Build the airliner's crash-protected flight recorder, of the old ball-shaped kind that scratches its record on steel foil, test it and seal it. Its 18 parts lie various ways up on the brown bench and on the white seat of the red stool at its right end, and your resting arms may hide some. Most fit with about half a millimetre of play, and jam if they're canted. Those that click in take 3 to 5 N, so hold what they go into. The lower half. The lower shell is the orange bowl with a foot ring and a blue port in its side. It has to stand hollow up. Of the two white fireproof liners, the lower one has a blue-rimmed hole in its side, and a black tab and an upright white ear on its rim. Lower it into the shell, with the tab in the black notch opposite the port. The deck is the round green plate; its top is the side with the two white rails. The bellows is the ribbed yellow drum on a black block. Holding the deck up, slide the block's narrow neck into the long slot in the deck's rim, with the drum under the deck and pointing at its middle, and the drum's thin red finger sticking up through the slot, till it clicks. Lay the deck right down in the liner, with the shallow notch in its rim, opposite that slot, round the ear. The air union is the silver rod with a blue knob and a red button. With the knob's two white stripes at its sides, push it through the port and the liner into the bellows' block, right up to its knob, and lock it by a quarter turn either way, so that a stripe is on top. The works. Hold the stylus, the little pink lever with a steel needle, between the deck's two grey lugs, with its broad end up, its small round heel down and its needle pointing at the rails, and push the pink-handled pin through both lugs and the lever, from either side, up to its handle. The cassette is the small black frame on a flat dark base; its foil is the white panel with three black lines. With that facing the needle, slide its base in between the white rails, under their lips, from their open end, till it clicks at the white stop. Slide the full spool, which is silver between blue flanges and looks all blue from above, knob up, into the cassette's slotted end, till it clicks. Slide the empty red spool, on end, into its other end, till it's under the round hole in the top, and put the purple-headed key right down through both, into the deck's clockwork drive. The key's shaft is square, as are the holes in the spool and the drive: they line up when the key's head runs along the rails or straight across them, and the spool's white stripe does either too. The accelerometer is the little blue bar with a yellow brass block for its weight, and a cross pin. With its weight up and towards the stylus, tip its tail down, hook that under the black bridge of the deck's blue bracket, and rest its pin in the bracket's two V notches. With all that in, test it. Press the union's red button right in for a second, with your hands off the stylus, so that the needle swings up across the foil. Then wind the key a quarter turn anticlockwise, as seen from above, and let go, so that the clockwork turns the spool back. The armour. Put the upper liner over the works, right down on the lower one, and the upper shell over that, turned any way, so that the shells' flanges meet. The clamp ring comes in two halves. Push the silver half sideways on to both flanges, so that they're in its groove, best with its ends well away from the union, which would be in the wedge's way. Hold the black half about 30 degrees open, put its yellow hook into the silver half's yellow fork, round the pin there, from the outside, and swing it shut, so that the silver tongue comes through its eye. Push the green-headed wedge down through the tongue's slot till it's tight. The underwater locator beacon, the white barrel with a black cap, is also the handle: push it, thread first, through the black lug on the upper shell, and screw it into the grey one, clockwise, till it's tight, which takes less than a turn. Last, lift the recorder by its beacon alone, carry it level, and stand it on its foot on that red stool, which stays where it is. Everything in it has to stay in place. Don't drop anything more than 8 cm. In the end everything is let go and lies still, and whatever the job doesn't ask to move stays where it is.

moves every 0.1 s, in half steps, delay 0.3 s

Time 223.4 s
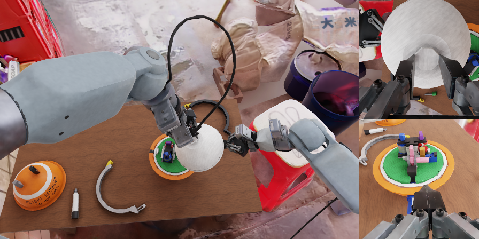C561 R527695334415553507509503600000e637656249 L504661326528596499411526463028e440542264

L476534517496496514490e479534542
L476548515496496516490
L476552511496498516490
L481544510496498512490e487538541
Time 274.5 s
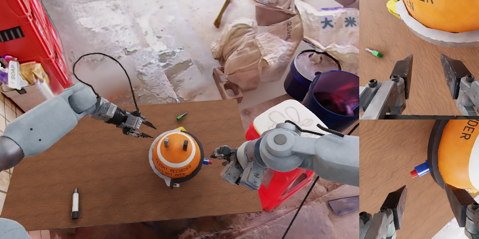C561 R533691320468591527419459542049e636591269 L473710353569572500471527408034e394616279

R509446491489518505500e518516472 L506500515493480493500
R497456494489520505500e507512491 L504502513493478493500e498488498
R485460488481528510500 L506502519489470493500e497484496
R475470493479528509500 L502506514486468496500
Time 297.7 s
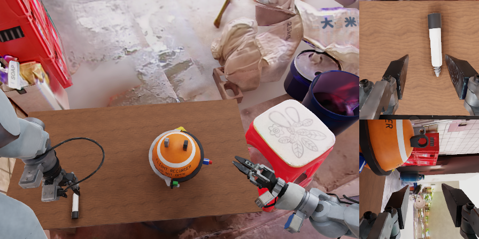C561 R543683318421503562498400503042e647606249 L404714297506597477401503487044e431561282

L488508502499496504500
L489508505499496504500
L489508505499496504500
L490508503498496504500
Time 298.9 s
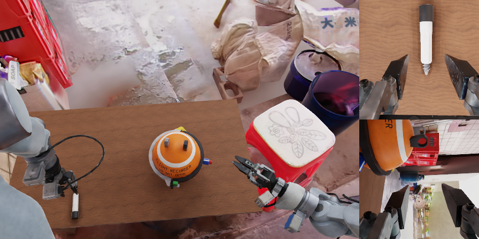C561 R544683318421503562498400503042e647605251 L401717298503597476402498481044e432566286

L501530494
L501526494
L503522494
L502518496e484512500
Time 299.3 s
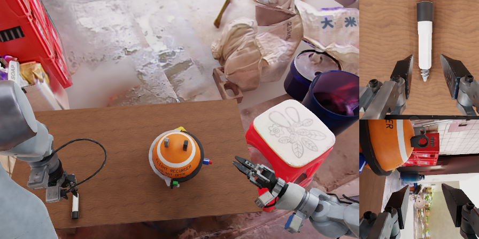C561 R543683317421503561498400503042e647605251 L400724297502597477402498480033e431569288

L502512498e484506498
L502510500
L502510498
L501512496
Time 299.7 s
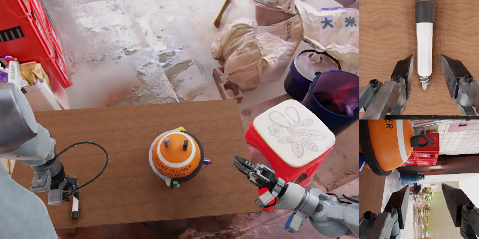C561 R544683318421503562498400503042e647605251 L400727296503597476402498480032e429572289

L502512496
L502512496
L502506500
hold
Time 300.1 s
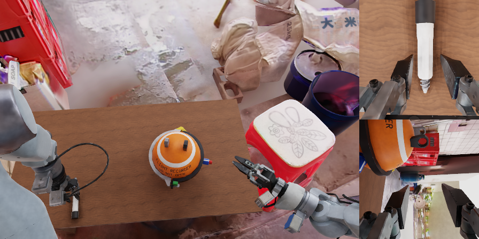C561 R544683318421503562498400503042e647605251 L400729295502597476402498480032e428573290

L502500502500500500467
L502500502500500500467
L500500500500500500479
L500500500500500500483
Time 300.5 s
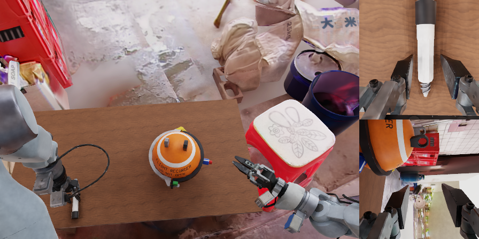C561 R544683318421503562498400503042e647605251 L400730295503597476402498480021e428574290

L500500500500500500483
L500500500500500500483
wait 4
L508474503500498500490
L516448504500496500490
L536448515502488500490
L554464517502480500490
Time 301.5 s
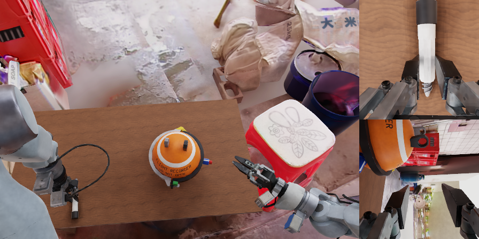C561 R544683318421503562498400503042e647605251 L401729295503597476402498480018e429572289

L562470516502482498490e516466482
L537482509502490500490e491476479
L543482512502490500490
L559476514502484500490
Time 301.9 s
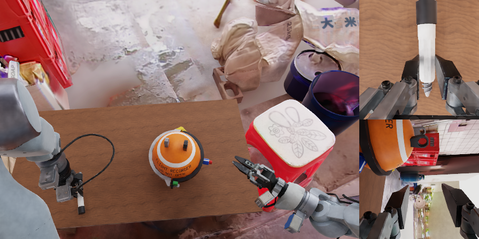C561 R544683318421503562498400503042e647605251 L410720298505597478405498468018e434566287

L566470517502482500490e515468480
L541480507502490500490e479478473
L559466514502488502490
L584446519501478506490
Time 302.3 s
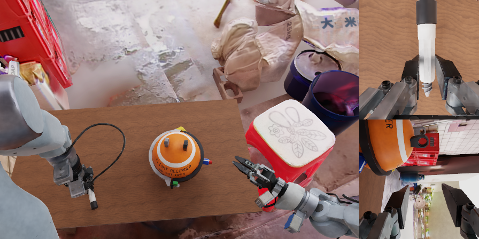C561 R544683318421503562498400503042e647605251 L420716300506598480410497457018e439560284

L592430522503482508490e560444459
L583426515501482510490e541444447
L590424518503482508490
L588426519503484510490
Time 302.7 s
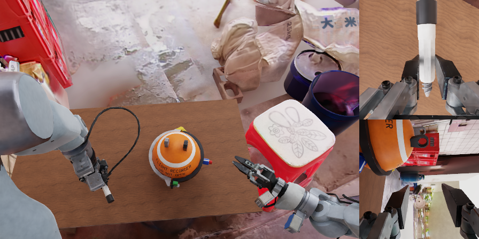C561 R544683318421503562498400503042e647605251 L434706303505598481417493445018e447553279

L585428517503484510490e511462447
L590428522503482508490e490468450
L596428522503482506490
L595432528505482507490
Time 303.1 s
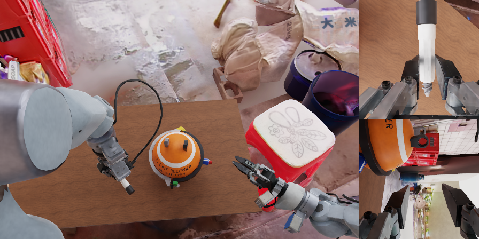C561 R544683318421503562498400503042e647605251 L452691306500598482427488433018e456544269

L595434528505480507490e493488479
L597436529505480505490e485494488
L587446525506484503490
L572456521506488503490
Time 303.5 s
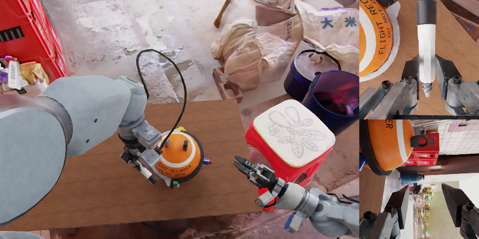C561 R544683318421503562498400503042e647605251 L471677309496598483440484422018e457540263

L562462520504488502490e491504507
L542474516502492500490e476508513
L550486517502490496490
L560492518502484496490
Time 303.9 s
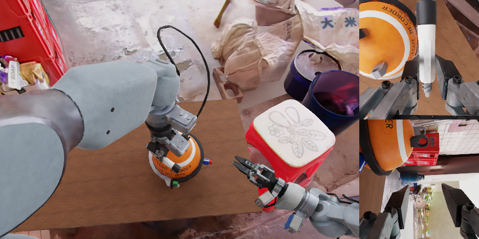C561 R544683318421503562498400503042e647605251 L486668312495599485450485415018e457539262

L570492523504482497490e496518528
L544496516504490497490e476520529
L547512514503490490490
L554526521504482488490
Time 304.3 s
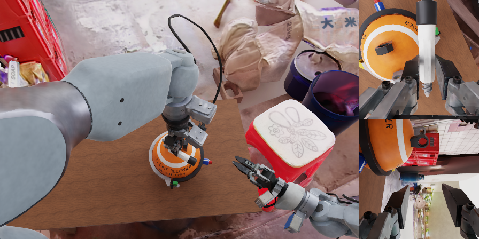C561 R544683318421503562498400503042e647605251 L498666316499599487460488409018e456542266

L559532524502482488490e480538548
L536520517501490492490e464538544
L537524513501490490490
L540530517504486488490
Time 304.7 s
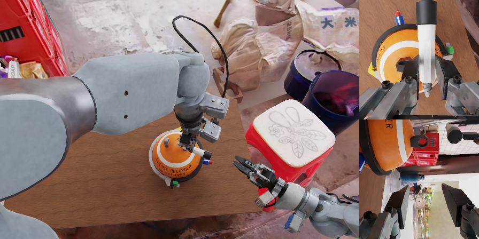C561 R544683318421503562498400503042e647605251 L508670319507599490469492405018e453546272

L535532513503488490490e471540539
L527526510501492492490e465542536
L524518503499494492490
L514516504
